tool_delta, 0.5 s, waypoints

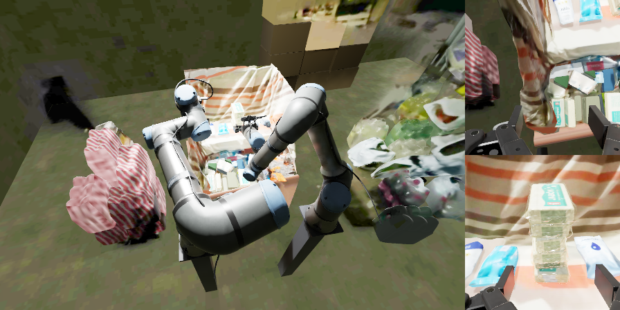R 67 858 1032, -20 38 90, 98 0 21, 80. L -175 686 775, -4 91 41, 100 1 9, 68. Camera 1004, 0 74 67, 100 0 0

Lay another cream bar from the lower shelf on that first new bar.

R503500494500500500499 L500500500500500500499
